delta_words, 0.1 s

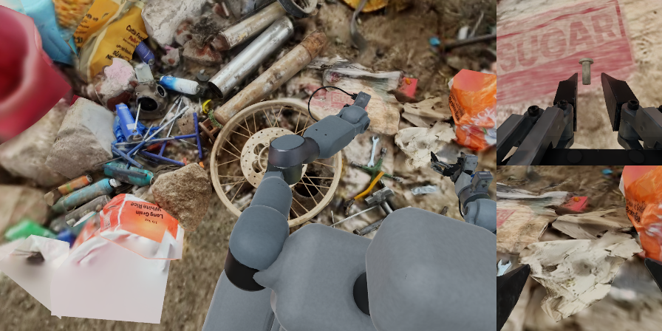R 684 1232 365, 3 58 81, 100 -2 -3, 101. L 426 1384 586, 27 84 48, 89 -4 -45, 22. Camera 1431, 0 97 25, 100 0 0

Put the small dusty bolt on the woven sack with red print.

L left 3 up 19 near 2 open 40
